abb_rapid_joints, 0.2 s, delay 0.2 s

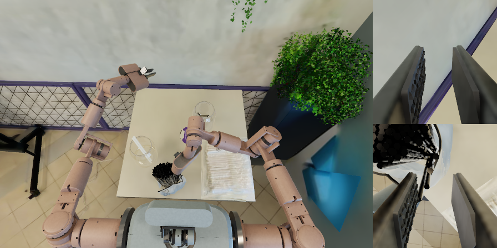R joints -8 103 26 -78 77 107 39, 303 15 235, -2 16 -99, 74 -66 -12, 26. L joints -156 -85 124 -52 -54 48 44, 826 209 352, 69 -56 -45, -72 -59 -37, 18. Camera -4 -17 1239, 49 2 -87, 3 -100 0
T_ROB_R: MoveAbsJ [-7.9,102.9,26.2,-78.4,77.3,106.6,38.8], vmax, fine, tool0;
T_ROB_R: g_MoveTo 26.1;
T_ROB_L: MoveAbsJ [-156.1,-84.6,123.9,-51.8,-53.5,48.3,43.9], vmax, fine, tool0;
T_ROB_L: g_MoveTo 18.2;

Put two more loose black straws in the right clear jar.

T_ROB_R: MoveAbsJ [-7.6,104.4,25.8,-79.8,79.2,108.4,39.7], vmax, fine, tool0;
T_ROB_R: g_MoveTo 26.7;
T_ROB_L: MoveAbsJ [-155.0,-84.5,124.4,-53.6,-52.2,48.1,42.3], vmax, fine, tool0;
